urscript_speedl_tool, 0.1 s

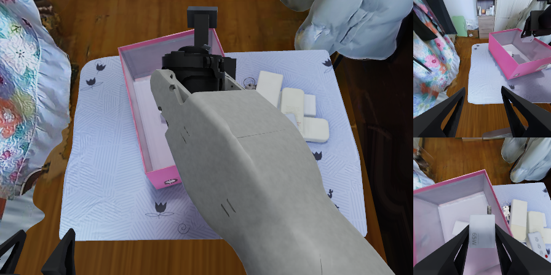R -9 423 301, 4 79 61, 100 -1 -5, 45. L -227 400 23, 0 47 88, 100 0 0, 68. Base. Camera 551, -1 92 40, 100 1 0

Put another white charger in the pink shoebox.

speedl(in_tool([0.004, -0.057, 0.130, -0.04, -0.28, 0.02]), a=5) # right
rq_move(255) # right
speedl(in_tool([0.000, 0.000, 0.000, 0.00, 0.00, 0.00]), a=5) # left
rq_move(58) # left
set_base([0.000, 0.000, 0.00])
